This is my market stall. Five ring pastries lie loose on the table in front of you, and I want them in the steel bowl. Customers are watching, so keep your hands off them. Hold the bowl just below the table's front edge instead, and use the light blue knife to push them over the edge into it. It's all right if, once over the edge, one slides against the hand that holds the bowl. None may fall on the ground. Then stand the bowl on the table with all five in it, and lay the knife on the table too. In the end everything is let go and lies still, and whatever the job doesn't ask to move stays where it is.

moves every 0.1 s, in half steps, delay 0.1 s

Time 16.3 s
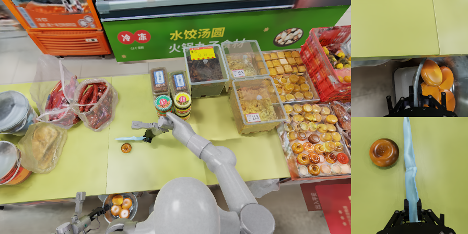C564 R443802366442582500500500600013e537725312 L394823272540576552587451505006e408729186

R501516448 L496500502
R505506428
R506504416
R503504408
R503504408
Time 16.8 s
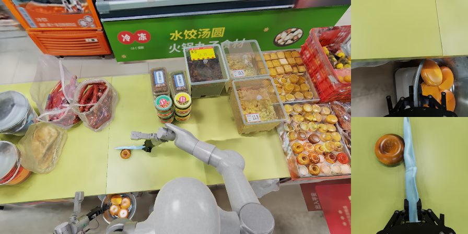C564 R443804349443582501500499600013e548733309 L392822273539576552587451505006e407729187

R503504406
R503504406
R503504406e530548463
R503502406e526548460
R501504406
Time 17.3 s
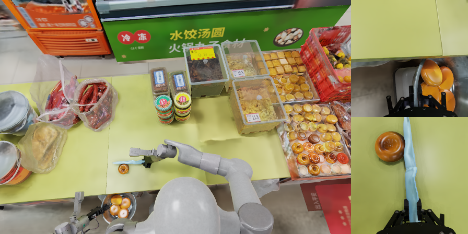C564 R443804329443582501500499600013e557742304 L392822273540576552587451505006e407729187

R501504406
R502502410
R502502412
R501502426
R500502438
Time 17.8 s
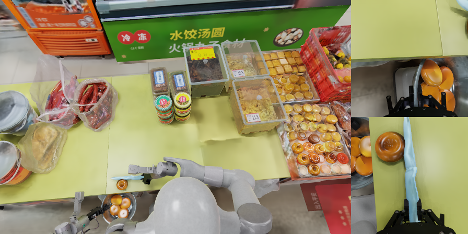C564 R444804307443582500500499600013e560751295 L392822273540576552587451505006e407729187

R501504446
R501504444
R501502450
R500502456e505506490
R500500476e504500500
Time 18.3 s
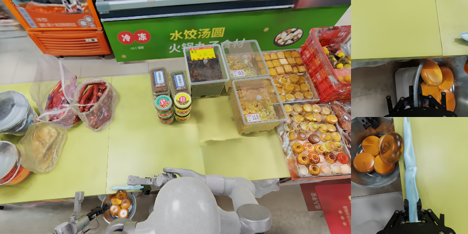C564 R444805295443582500500500600013e561756289 L392822273539576552587451505006e407729187

R501500492
hold
hold
hold
R511490511 L500500482
R524482520 L499502464
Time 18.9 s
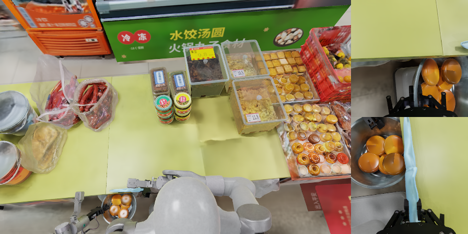C564 R444804293443582499499500600013e563755289 L392822272540576552587451505006e408729186

R552480547 L498504440500500498495
R574482563500498500490 L497502427
R592490585502496500490e592434547 L493482441
R600496592502494498490e592424543 L496462461
R604502594504496496490 L496426484
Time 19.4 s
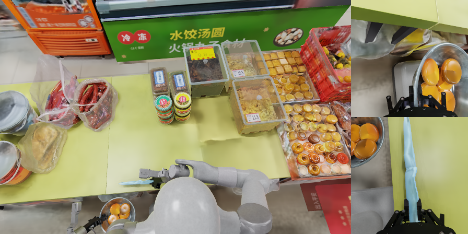C564 R462800307442581495495502600013e578745296 L392819259540575552587450504006e411722180

R596502589504496498490 L497404492
R576514569 L494396503500498500495
R557524556 L493400507
R532526525 L489422529500498500495e509498495
R515522511500500496490 L487444551500496500495e499524508
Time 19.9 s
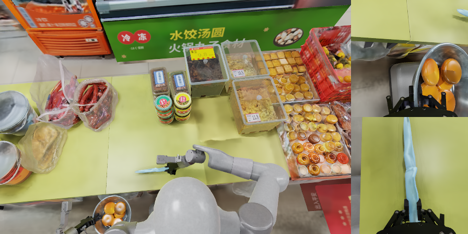C564 R478804322442582496493500600013e591735299 L391795261541575552586449507006e412714177

R502512500 L481468591502492500495
R498504500 L482486611502492502495
L482492623502492502495
L484494625502492500495
L482494627504492500495
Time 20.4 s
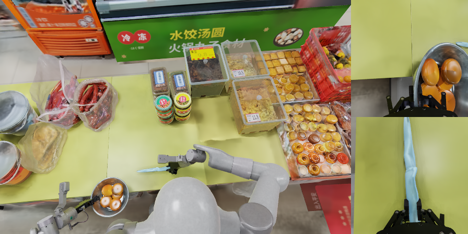C564 R479805322443582496493500600013e591735299 L386792287535576554585450515006e406726187

L480494625504492500495
L483494617504492498495e457538578
L484496609504492498495e459524574
L487516575
L493530554
